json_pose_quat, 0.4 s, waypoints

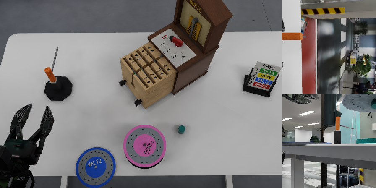R 216 93 0, 76 65 0, 0 0 -100, 21. L 432 300 170, 98 -10 -15, -10 -100 -1, 45. Camera 139 -4 858, 44 1 -90, 0 -100 -1
{"right": {"position": [0.216, 0.093, 0.000], "rotation": [0.642, -0.642, 0.295, -0.298], "gripper": 0.021}, "left": {"position": [0.432, 0.300, 0.170], "rotation": [0.029, 0.756, -0.041, 0.652], "gripper": 0.045}}

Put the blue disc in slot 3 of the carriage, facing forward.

{"right": {"position": [0.239, 0.115, 0.001], "rotation": [0.642, -0.642, 0.296, -0.297], "gripper": 0.022}, "left": {"gripper": 0.044}}
